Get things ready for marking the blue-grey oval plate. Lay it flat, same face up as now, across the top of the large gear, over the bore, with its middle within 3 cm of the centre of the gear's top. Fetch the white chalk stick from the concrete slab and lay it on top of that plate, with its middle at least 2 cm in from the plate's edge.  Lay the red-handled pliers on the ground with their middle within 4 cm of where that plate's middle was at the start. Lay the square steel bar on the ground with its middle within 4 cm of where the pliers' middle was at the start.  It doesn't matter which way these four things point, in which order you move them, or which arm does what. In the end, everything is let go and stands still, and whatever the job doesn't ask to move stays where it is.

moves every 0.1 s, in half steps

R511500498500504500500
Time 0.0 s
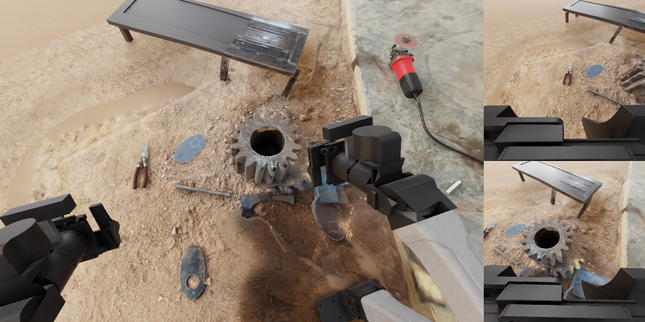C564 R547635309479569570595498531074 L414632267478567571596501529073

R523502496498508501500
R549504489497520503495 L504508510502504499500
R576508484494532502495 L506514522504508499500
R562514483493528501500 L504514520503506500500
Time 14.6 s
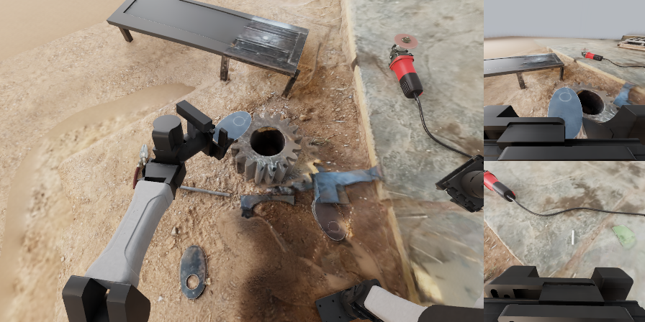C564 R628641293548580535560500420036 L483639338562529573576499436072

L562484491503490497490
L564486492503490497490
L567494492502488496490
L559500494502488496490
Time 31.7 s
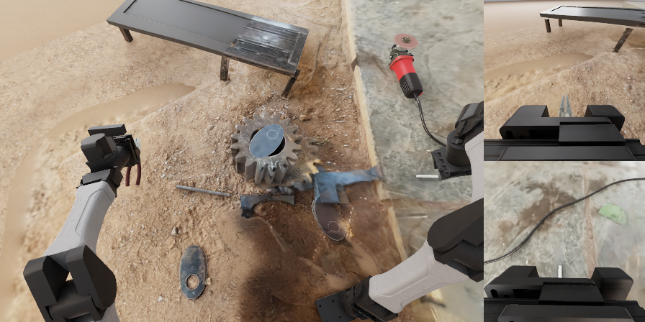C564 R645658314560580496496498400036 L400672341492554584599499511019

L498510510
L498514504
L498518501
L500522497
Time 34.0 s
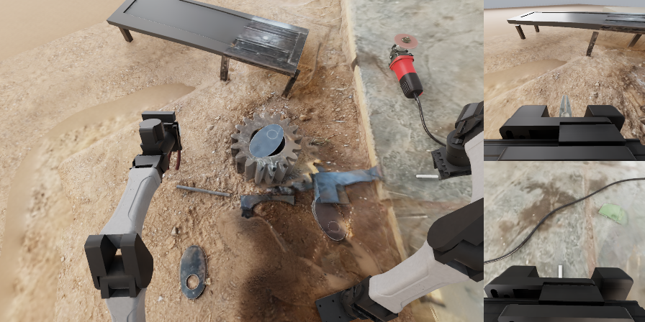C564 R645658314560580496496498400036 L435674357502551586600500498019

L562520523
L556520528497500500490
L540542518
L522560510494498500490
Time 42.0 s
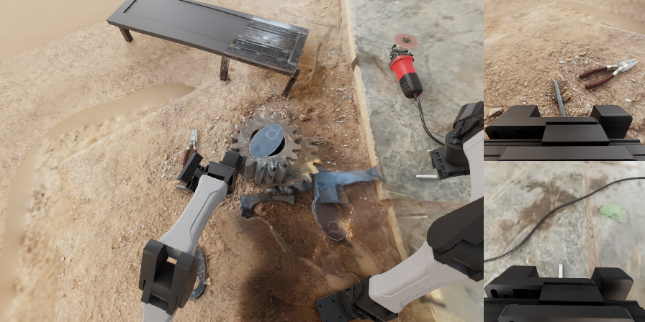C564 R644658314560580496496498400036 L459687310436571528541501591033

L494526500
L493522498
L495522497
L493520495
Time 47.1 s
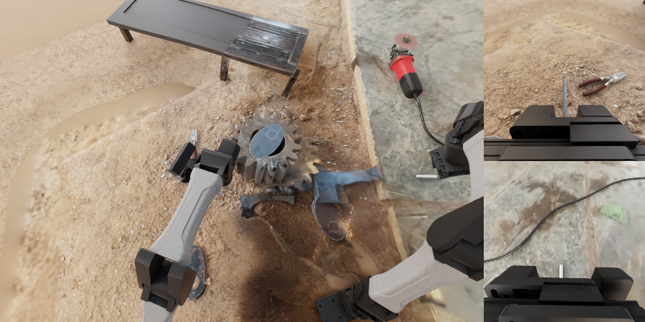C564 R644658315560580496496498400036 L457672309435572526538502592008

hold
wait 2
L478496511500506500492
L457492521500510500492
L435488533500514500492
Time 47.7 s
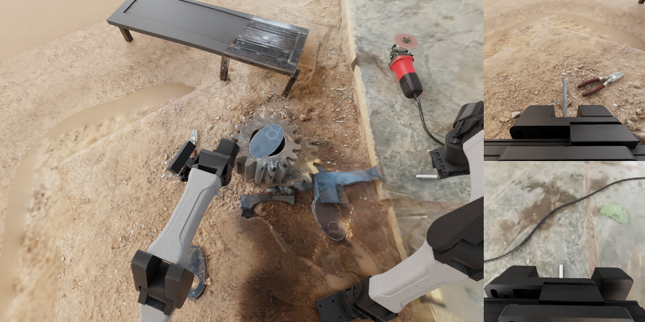C564 R644658315560580496496498400036 L456671310436571528542503591008

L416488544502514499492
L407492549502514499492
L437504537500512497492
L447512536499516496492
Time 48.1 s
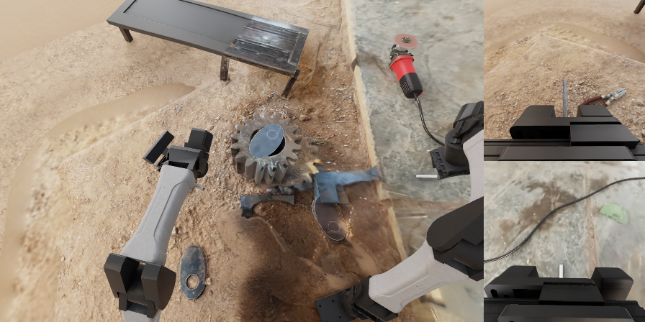C564 R644658315560580496496498400036 L440667315435570531545503589008

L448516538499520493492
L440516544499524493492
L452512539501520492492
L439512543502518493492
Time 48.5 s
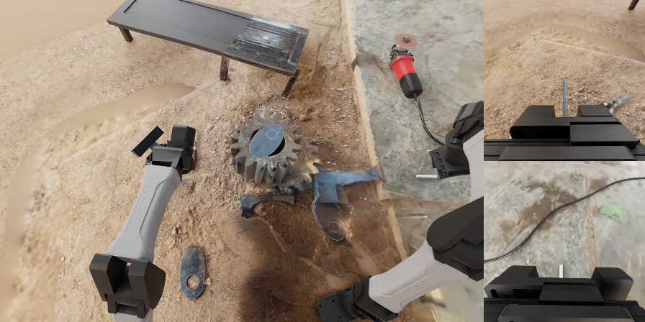C564 R644658315560580496496498400036 L432667320438570535552504585008

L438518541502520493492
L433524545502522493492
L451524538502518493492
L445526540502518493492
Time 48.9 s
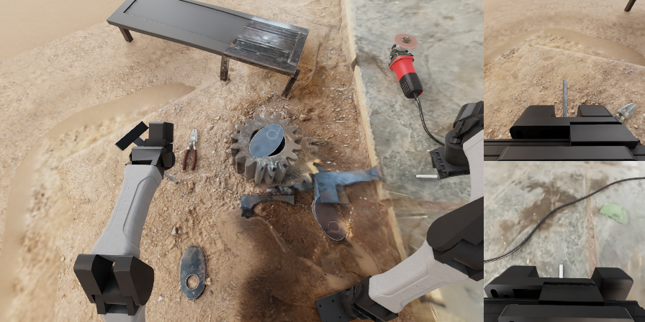C564 R644658315560580496496498400036 L421668324441571539557504582008

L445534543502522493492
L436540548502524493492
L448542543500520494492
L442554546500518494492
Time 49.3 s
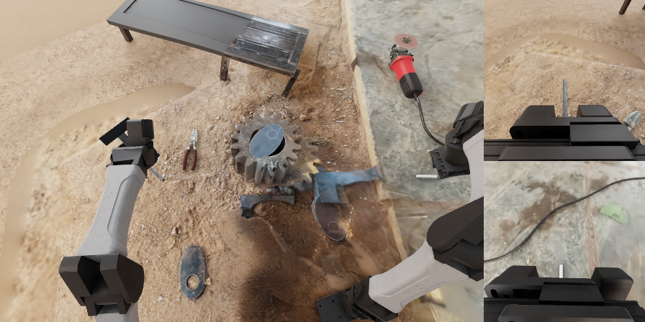C564 R644658315560580496496498400036 L410666327444570543563503578008

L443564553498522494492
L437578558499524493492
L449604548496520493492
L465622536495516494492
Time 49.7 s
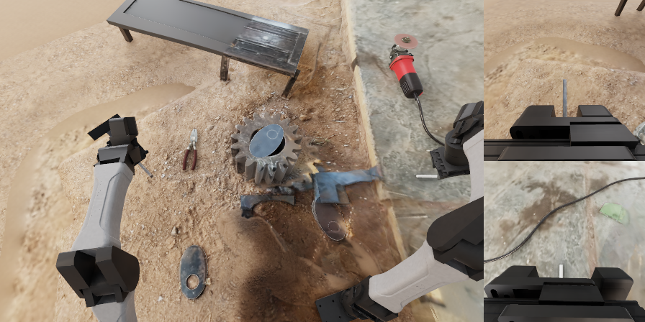C564 R644658315560580496496498400036 L400670333447570548568502573008

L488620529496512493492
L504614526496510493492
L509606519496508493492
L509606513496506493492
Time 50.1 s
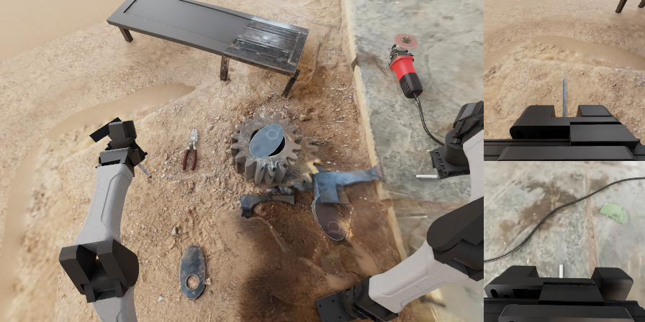C564 R644658315560580496496498400036 L398675335447569549569501572008

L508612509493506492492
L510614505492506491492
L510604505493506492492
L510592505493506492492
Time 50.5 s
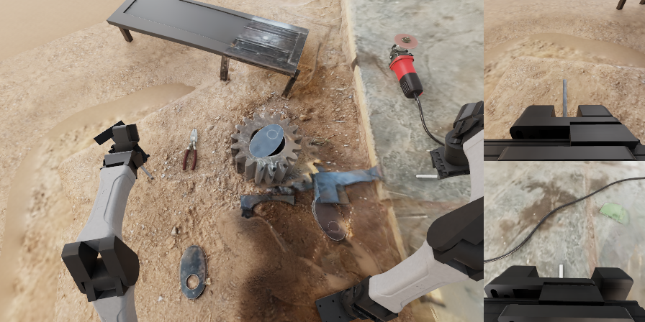C564 R644658315560580496496498400036 L398680335447569549570502572008

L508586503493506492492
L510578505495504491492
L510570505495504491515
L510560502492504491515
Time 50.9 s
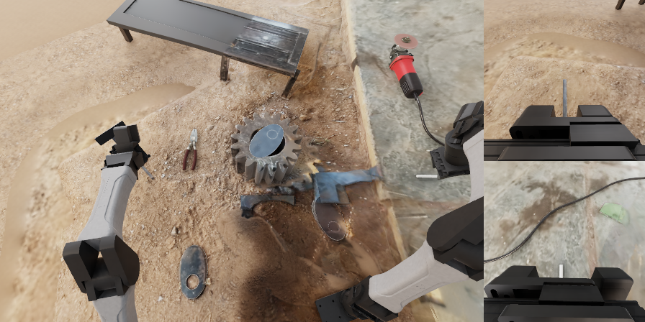C564 R644658315560580496496498400036 L398681336448569550570501571017

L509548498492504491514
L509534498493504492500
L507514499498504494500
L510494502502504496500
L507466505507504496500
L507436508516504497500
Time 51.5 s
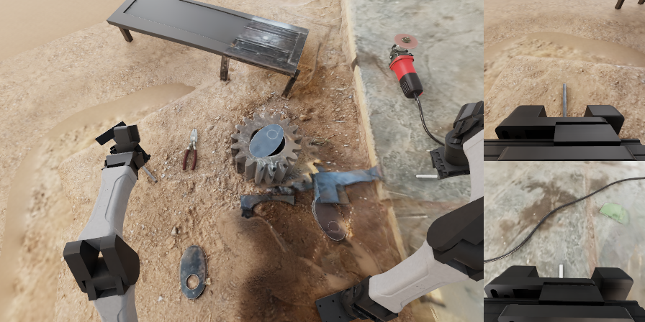C564 R644658315560580496496498400036 L398680336448569551570500571023

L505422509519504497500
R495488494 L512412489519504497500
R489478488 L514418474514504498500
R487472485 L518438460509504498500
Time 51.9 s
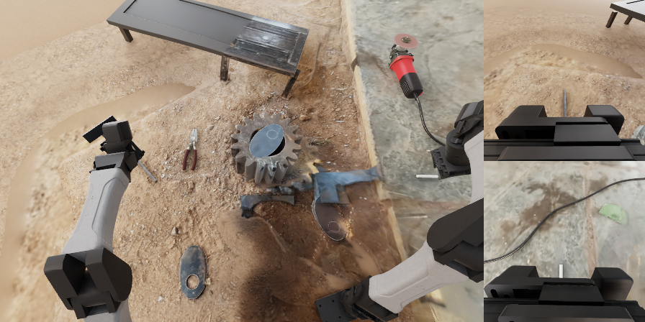C564 R644657314561580497496499400036 L399666334448564556570495571023

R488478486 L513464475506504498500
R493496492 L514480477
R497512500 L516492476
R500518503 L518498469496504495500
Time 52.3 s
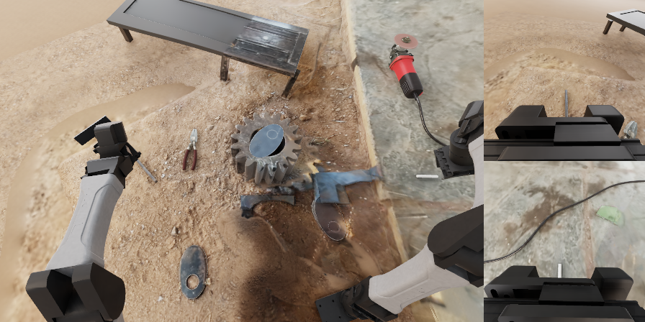C564 R644654313561579497496500400036 L400661329447563558570494571023

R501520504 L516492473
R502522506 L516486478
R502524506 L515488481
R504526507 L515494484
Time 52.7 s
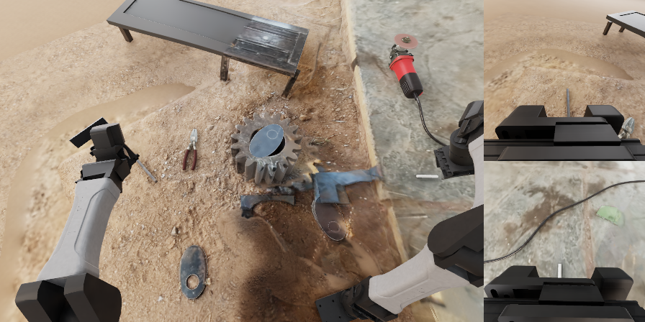C564 R644654313561579497496500400036 L400658326447562558570494571023

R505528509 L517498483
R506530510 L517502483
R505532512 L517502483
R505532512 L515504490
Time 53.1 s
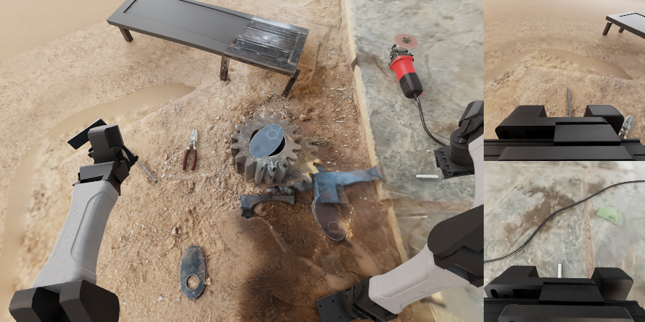C564 R644654313561579497496500400036 L401656324447562558571494571023

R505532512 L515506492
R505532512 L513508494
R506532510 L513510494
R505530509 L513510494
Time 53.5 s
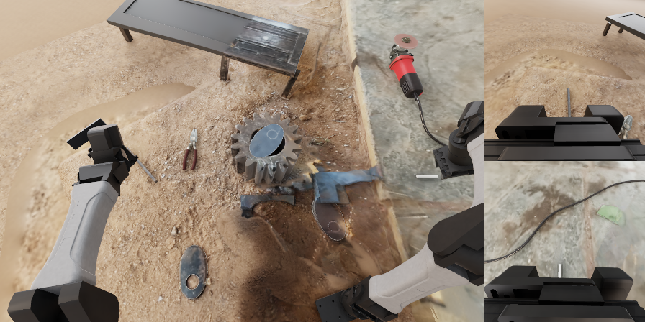C564 R644656314561580497496499400036 L401656324447562558571494571023

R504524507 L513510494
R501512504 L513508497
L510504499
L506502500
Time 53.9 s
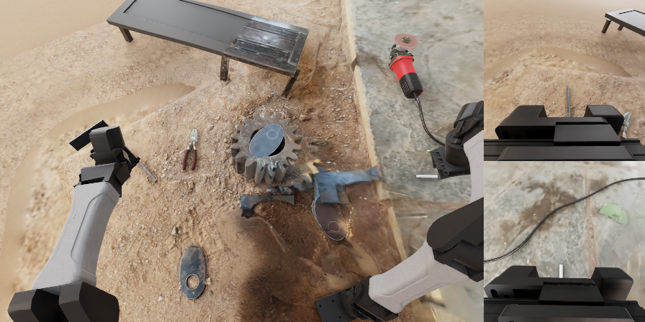C564 R644658315560580496496498400036 L402657324449563558572494570023

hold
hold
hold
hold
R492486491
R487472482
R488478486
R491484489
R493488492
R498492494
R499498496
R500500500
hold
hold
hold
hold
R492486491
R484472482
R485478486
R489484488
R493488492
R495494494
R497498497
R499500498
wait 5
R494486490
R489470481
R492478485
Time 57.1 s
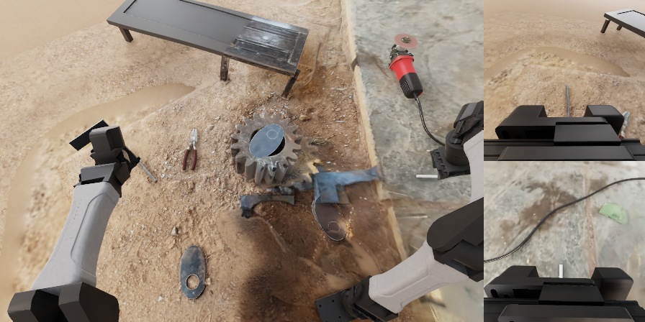C564 R644658314560580496496498400036 L403657324450564559572493569023

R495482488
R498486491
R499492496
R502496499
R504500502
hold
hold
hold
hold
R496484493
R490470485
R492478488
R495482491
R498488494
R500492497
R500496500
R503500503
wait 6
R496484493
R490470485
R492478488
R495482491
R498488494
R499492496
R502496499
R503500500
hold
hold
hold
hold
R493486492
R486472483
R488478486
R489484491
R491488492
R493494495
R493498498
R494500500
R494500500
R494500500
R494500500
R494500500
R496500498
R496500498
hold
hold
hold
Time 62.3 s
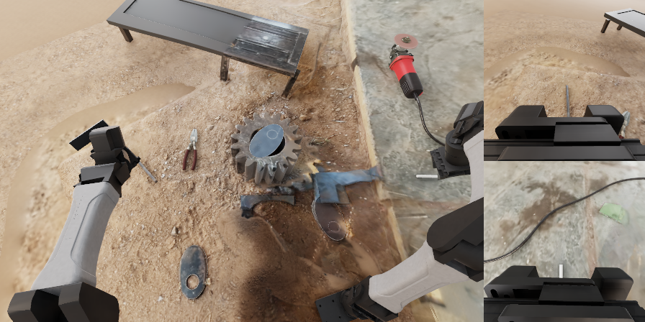C564 R644658314560580496496498400036 L403657324450564558572493569023

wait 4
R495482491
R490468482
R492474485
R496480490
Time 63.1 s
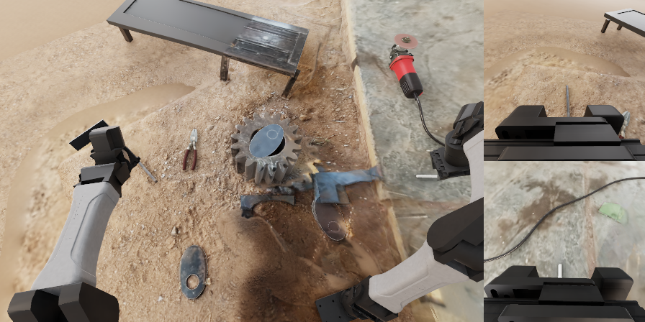C564 R644658314560580496496497400036 L403657324450564558572493569023

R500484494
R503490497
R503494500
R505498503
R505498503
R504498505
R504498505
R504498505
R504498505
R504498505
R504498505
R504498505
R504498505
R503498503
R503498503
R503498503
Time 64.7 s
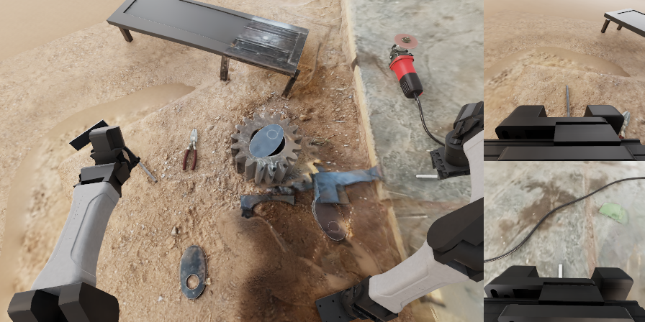C564 R644658314560580496496498400036 L403657324450564558572493569023

hold
hold
R495484494
R488470486
R491476489
R493482492
R498486494
R499490496
R500496500
R501498502
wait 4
R507512508500496500500
R510528515500494500500
R510538515500494500500
R508546509
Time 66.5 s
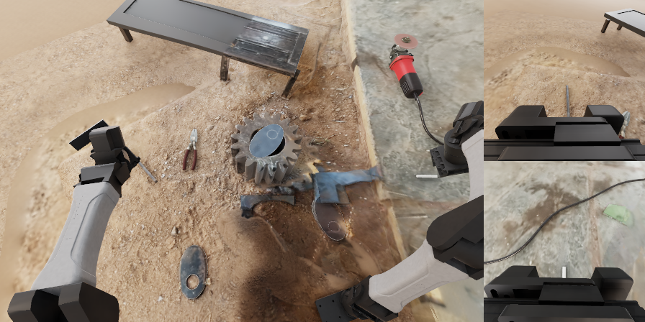C564 R646659317562579499498500400036 L403657324450564558572493569023

R500548500
R498550494497498505500
R495550491497498505500
R495550491497498505500
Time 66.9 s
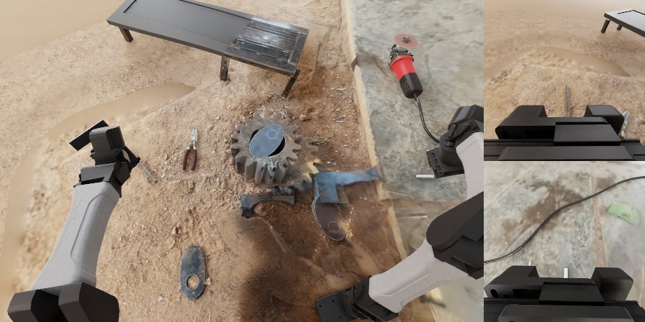C564 R646664317562579499499500400036 L403657324450564558572493569023

R495550491497500505500
R496546493
R496538493
R495534491497500505500
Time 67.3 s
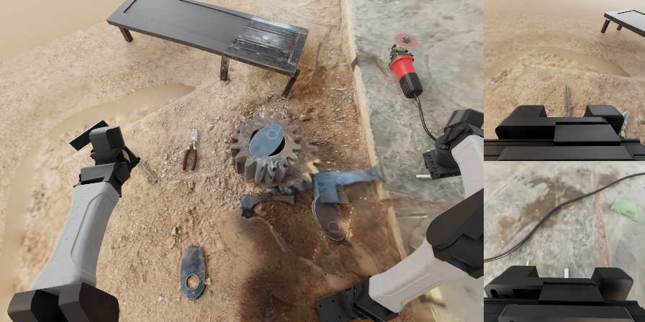C564 R647667318562578500499500400036 L403657324450564558572493569023

R494530490497500505500
R492528488495500507500
R491528487495500507500
R492528485494500505500
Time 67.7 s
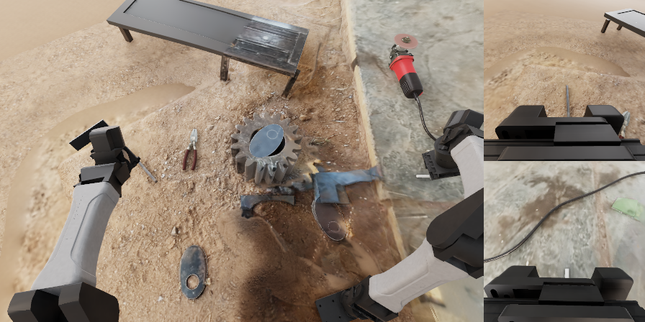C564 R646668318562579500499500400036 L403657324450564558572493569023

R494526487494500505500
R496516493
R497508497
R497510497
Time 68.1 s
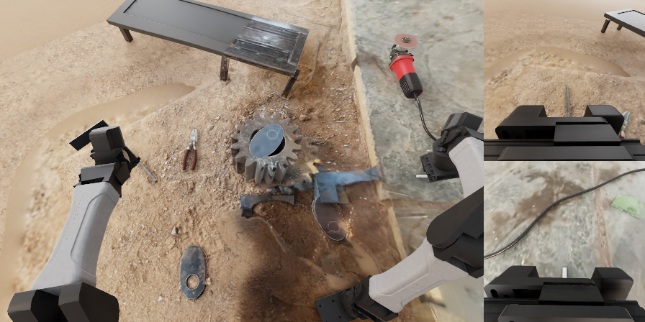C564 R646669317561579499499499400036 L403657324450564558572493569023

R497510497498500501464
R497510497498500501464
R498508494497500503477
R498504494497500503494
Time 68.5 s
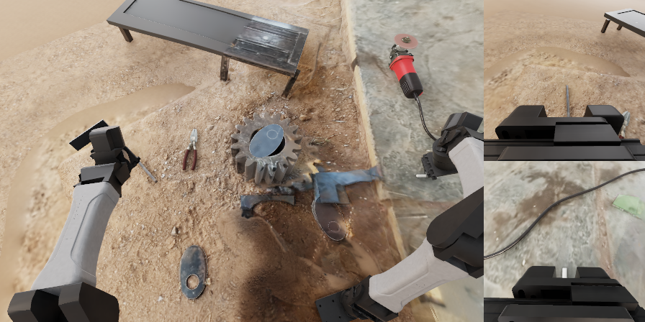C564 R646669317561579499499500400007 L403657324450564558572493569023

R495504494497500503494
R496504495497500503494
R496488495
R496472495
R496450495
R496428495
R498398494
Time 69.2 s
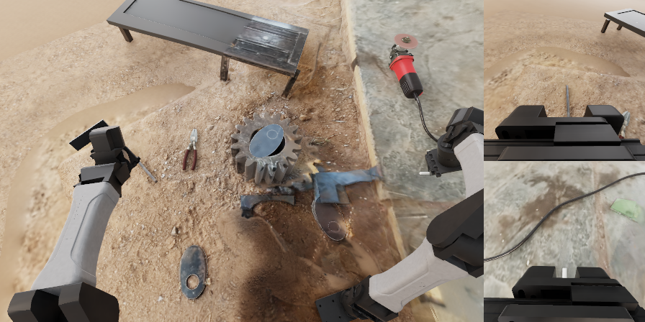C564 R646664318561579500500500400007 L403657324450564558572493569023

R494384490
R492412485
R489454478493502504494
R483494472488502508494
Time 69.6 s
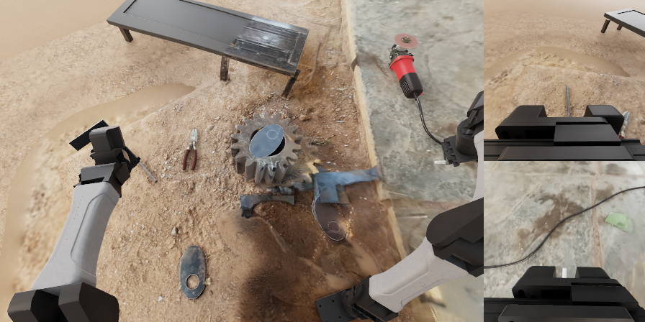C564 R647651320562578502500503400007 L403657324450564558572493569023

R485504473488500508494
R490500479491500505494
R491498484493500504494
R492496488
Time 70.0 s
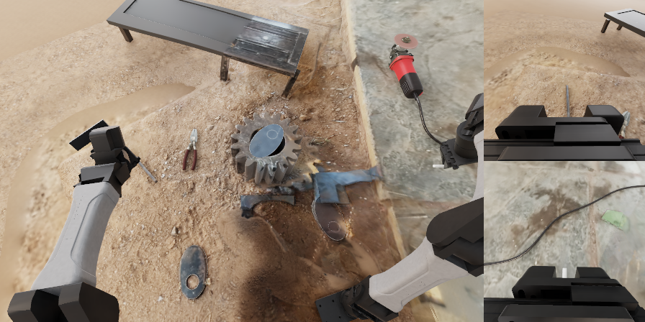C564 R646652317560580499500499400007 L403657324450564558572493569023

R496494493
R500492500
R501490504
R502490506
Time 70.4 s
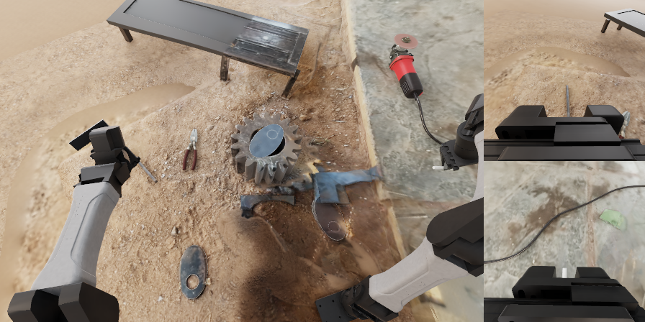C564 R645651316559580498500498400007 L403657324450564558572493569023

R504494505
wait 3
R487496506502494499494
R474492510502486499494
R447484515502472499494
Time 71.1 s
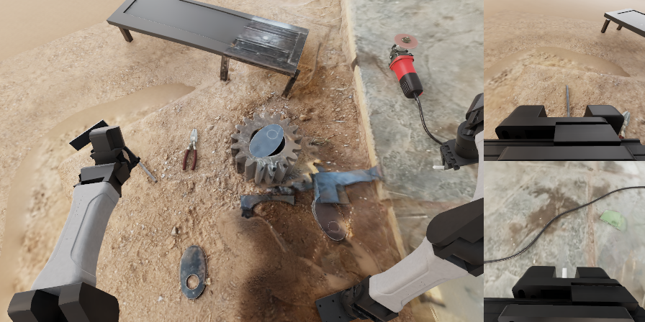C564 R645652316559581498501496400007 L403657324450564558572493569023

R424476519502458499494
R405458528506448498494
R403442535513444497494
R436446527514460495494
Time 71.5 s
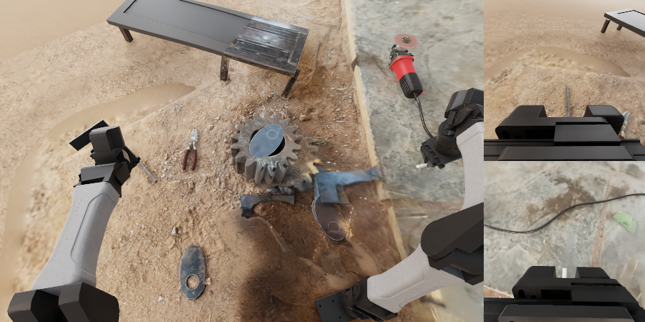C564 R631650319557582509524494403007 L403657324450564558572493569023

R439456524513460497494
R430464524511456498494
R442474516509464498494
R429468522510458499494
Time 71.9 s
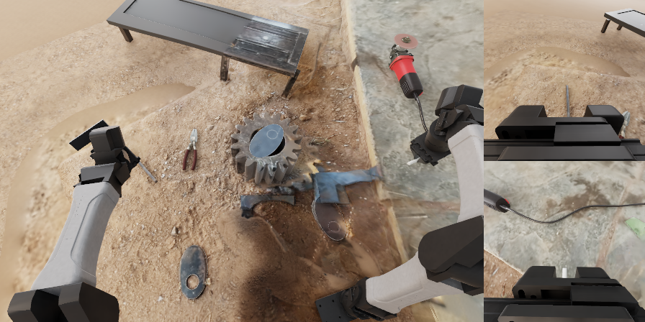C564 R622647321554582520541495409007 L403657324450564558572493569023

R422462526511454498494
R439468519510464499494
R429468519510460499494
R422468520510456499494
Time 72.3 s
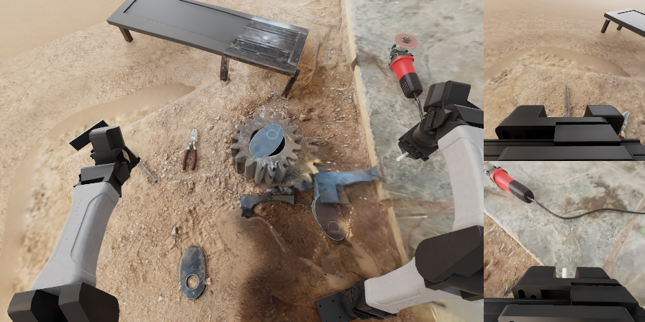C564 R613645324549582530557496418007 L403657324450564558572493569023

R435474514510464499494
R425472518510460499494
R421472519510456499494
R437476516510464499494
